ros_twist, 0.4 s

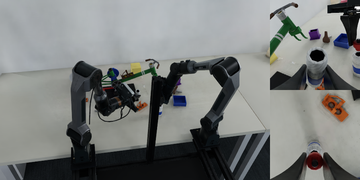R 209 -114 110, 8 29 -95, 97 -26 0, 21. L 239 9 140, 58 -78 -25, -81 -49 -32, 23. Camera -688 184 1000, 74 -13 -66, -16 -99 2

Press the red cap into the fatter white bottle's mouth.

right_twist: {linear: {x: 0.000, y: 0.000, z: -0.026}, angular: {x: -0.04, y: 0.08, z: 0.00}}
right_gripper: {position: 0.000}
left_twist: {linear: {x: 0.000, y: 0.000, z: 0.000}, angular: {x: 0.00, y: 0.00, z: 0.00}}
left_gripper: {position: 0.000}
